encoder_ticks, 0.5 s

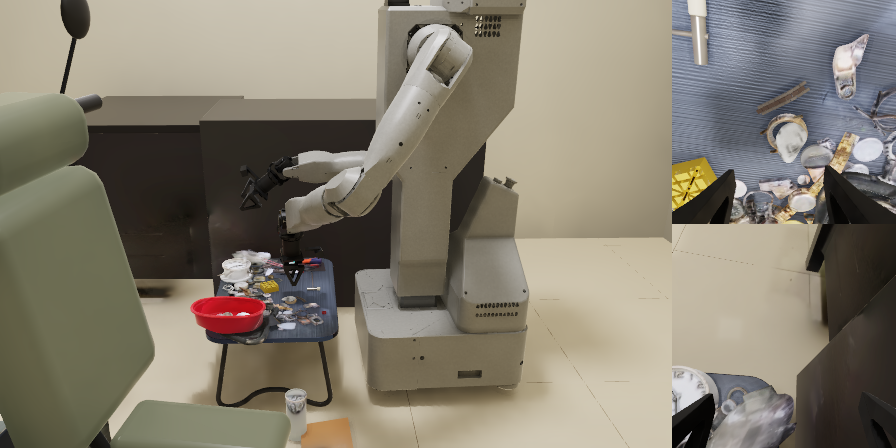R joints 7 -10 -1 96 1 -39 0, 588 -309 243, 77 -11 -63, 0 -98 18, 89. L joints 37 27 -87 -80 -55 -18 62, 415 17 79, -1 0 -100, -12 99 0, 55. Torso joints -536. Base. Head 0 75. Camera 399 1864 943, -6 -94 -34, -100 7 0
2123,1940,2040,3144,2055,1599,2044,89,2472,2350,1061,1141,1422,1846,2754,55,-536,0,0,2048,2048,2899

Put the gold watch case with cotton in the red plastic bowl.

2123,1940,2040,3144,2055,1599,2044,89,2466,2336,1057,1186,1407,1842,2725,56,-536,0,0,2048,2048,2899
